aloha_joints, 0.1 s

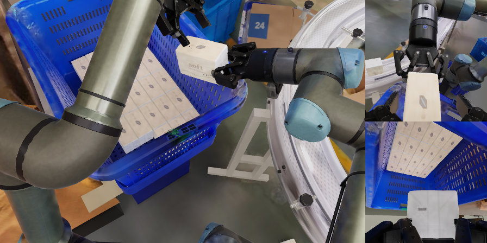R joints 64 -110 110 -93 -28 -86, 479 -54 443, 40 79 -47, -89 46 2, 52. L joints 70 -67 42 -46 -136 -74, 502 -10 513, -46 -61 -65, -85 50 14, 87. Camera 13 4 987, 48 2 -88, 4 -100 0
[1.230, -1.169, 0.737, -0.803, -2.382, -1.288, 0.99, 1.112, -1.913, 1.913, -1.614, -0.491, -1.503, 0.59]

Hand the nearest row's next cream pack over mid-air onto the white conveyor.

[1.230, -1.168, 0.737, -0.803, -2.382, -1.289, 1.00, 1.104, -1.908, 1.899, -1.599, -0.510, -1.497, 0.40]
